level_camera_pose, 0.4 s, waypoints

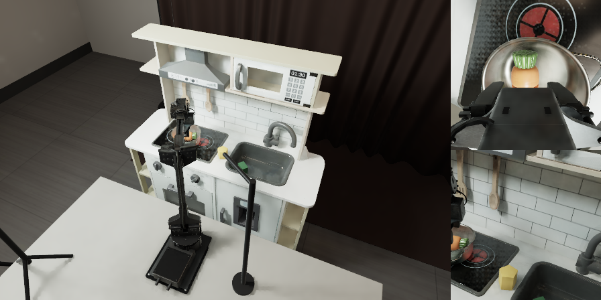R -156 749 919, 2 97 24, -2 24 -97, 44. Camera 818, 0 68 73, 100 0 0
R461687480502597524498524403044

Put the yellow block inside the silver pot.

R474683471498598520542518411050
